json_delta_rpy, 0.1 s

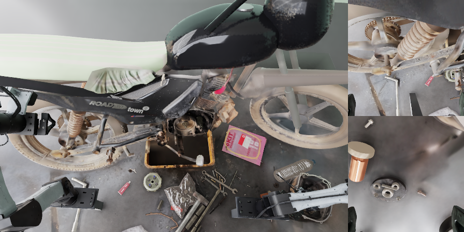R 45 -636 124, 0 2 -100, -77 -64 -1, 91. L 195 444 706, 48 -1 -88, -1 -100 1, 98. Camera -93 -13 1325, 48 0 -88, 5 -100 2

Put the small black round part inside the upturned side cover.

{"right": {"position": {"x": -1.3, "y": 11.5, "z": -10.1}, "rotation": {"roll": 0.1, "pitch": -0.2, "yaw": -0.3}}}
